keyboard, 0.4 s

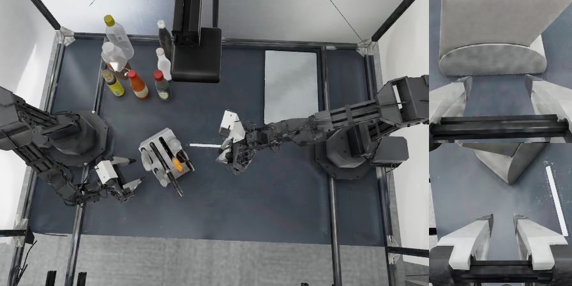R 17 884 201, -66 75 -10, 22 32 92, 24. L -255 964 168, 72 53 45, 53 1 -85, 61. Camera 1037, 0 96 26, 100 0 0

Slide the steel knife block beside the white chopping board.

R> d6 f29 w32 i9 q4 j4 x1
